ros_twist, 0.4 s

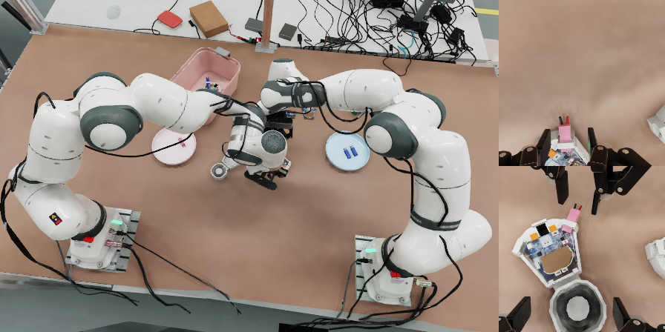R 406 -80 43, -46 0 -89, -1 100 0, 88. L 278 -76 50, 16 -3 -99, 35 94 2, 44. Camera -184 -28 1122, 41 3 -91, 10 -99 2

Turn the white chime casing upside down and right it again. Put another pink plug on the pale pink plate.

right_twist: {linear: {x: 0.000, y: 0.000, z: -0.026}, angular: {x: 0.00, y: 0.00, z: 0.00}}
right_gripper: {position: 0.089}
left_twist: {linear: {x: 0.000, y: -0.001, z: -0.022}, angular: {x: 0.01, y: 0.00, z: 0.01}}
left_gripper: {position: 0.044}
